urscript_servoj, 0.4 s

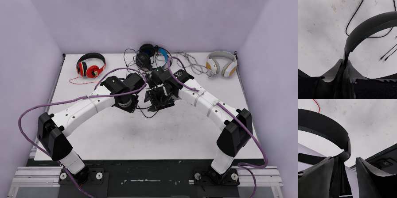R joints 42 98 94 -66 -3 109, 267 -4 199, 22 27 -94, -88 -36 -31, 36. L joints -46 94 89 -72 -19 -111, 265 68 183, 38 8 -92, 86 -39 32, 5. Camera -176 -17 949, 53 2 -85, 1 -100 -1
servoj([0.7331, 1.7155, 1.6460, -1.1549, -0.0594, 1.8972]) # right
rq_move(155) # right
servoj([-0.8056, 1.6439, 1.5571, -1.2622, -0.3350, -1.9393]) # left
rq_move(240) # left

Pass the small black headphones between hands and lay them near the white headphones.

servoj([0.7358, 1.7265, 1.5838, -1.1013, -0.0625, 1.9043]) # right
rq_move(255) # left
